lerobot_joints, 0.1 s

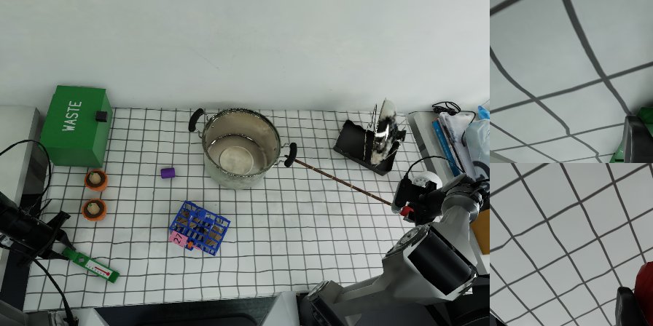R joints -53 97 -69 1 55 -115, 206 -586 131, 10 -16 -98, 85 -49 17, 30. L joints 24 105 -43 -21 58 -20, 188 309 17, -25 -42 -87, 86 -52 0, 19. Camera -1 12 864, 44 -19 -88, -10 -98 16
{"right_j1.pos": -53.2, "right_j2.pos": 97.0, "right_j3.pos": -68.6, "right_j4.pos": 0.9, "right_j5.pos": 55.4, "right_j6.pos": -115.3, "right_grip.pos": 30, "left_j1.pos": 24.4, "left_j2.pos": 105.0, "left_j3.pos": -42.6, "left_j4.pos": -21.3, "left_j5.pos": 58.2, "left_j6.pos": -19.7, "left_grip.pos": 19}

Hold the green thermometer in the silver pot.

{"right_j1.pos": -53.2, "right_j2.pos": 97.0, "right_j3.pos": -68.6, "right_j4.pos": 0.9, "right_j5.pos": 55.4, "right_j6.pos": -115.3, "right_grip.pos": 0, "left_j1.pos": 24.4, "left_j2.pos": 97.1, "left_j3.pos": -43.9, "left_j4.pos": -21.1, "left_j5.pos": 63.6, "left_j6.pos": -18.9, "left_grip.pos": 0}
